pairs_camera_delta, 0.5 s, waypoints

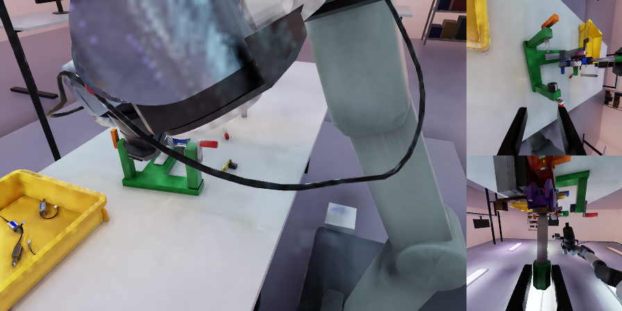R -136 -254 933, -47 60 -65, 88 24 -41, 26. L -162 -30 658, -1 33 94, 30 -90 32, 43. Camera 538, -1 -84 -54

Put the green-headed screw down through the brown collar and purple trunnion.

R: position x=+1 y=-1 z=+6 rotation rx=-3.2 ry=-0.6 rz=+0.2 grip=-26 | L: position x=+0 y=+0 z=+0 grip=+1
